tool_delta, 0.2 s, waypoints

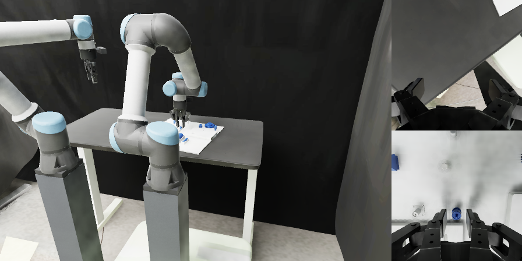R -95 549 1413, 0 100 0, 91 0 -42, 27. L -531 258 1304, -1 100 3, 56 3 -83, 85. Camera 585, 0 38 92, 100 1 0

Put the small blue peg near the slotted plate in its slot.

R501500503500500500501
